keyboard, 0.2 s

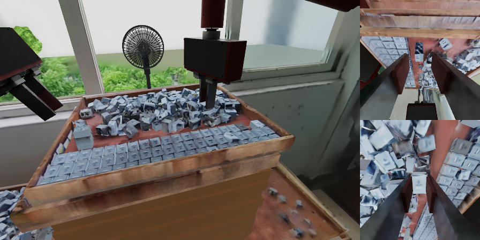R 65 176 406, -1 100 -1, 49 0 -87, 19. L -262 139 307, 40 91 10, -27 1 96, 33. Base. Head -14 30. Camera 223, -1 49 87, 100 2 0

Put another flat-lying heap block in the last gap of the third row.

R> q21 x19 L> x1
